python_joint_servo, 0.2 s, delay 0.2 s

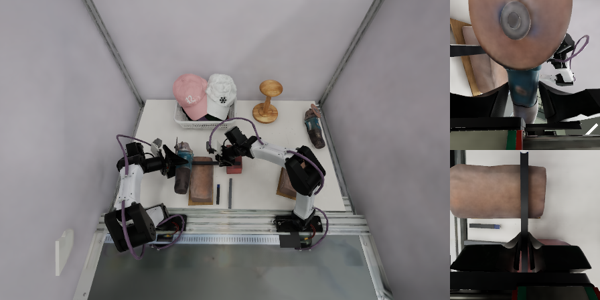R joints 43 107 73 -22 -33 -38, 268 53 83, -3 72 -70, 100 4 0, 14. L joints 19 63 42 -51 65 -20, 203 210 190, 43 -82 -38, 17 -34 92, 64. Camera -178 15 964, 51 2 -86, 1 -100 -1
right.servo_j([0.758, 1.860, 1.278, -0.387, -0.568, -0.663])
right.gripper.move(0.014)
left.servo_j([0.329, 1.094, 0.737, -0.890, 1.143, -0.353])
left.gripper.move(0.064)

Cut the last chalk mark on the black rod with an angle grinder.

right.gripper.move(0.000)
left.servo_j([0.252, 0.920, 0.550, -0.617, 1.247, -0.682])
left.gripper.move(0.023)
